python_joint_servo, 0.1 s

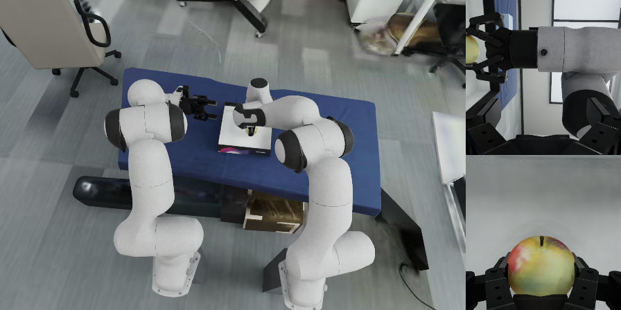R joints 17 42 5 -98 -3 140 68, 620 -1 36, -1 2 -100, -100 0 1, 50. L joints 9 39 10 -103 -78 76 8, 582 165 211, -3 -100 -5, 2 -5 100, 85. Camera -157 33 1197, 47 3 -88, 10 -99 2
right.servo_j([0.296, 0.733, 0.086, -1.714, -0.058, 2.441, 1.190])
right.gripper.move(0.050)
left.servo_j([0.150, 0.687, 0.182, -1.795, -1.353, 1.324, 0.145])
left.gripper.move(0.085)

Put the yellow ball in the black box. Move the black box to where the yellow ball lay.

right.servo_j([0.310, 0.746, 0.074, -1.689, -0.072, 2.427, 1.210])
right.gripper.move(0.010)
left.servo_j([0.169, 0.696, 0.168, -1.785, -1.397, 1.302, 0.157])
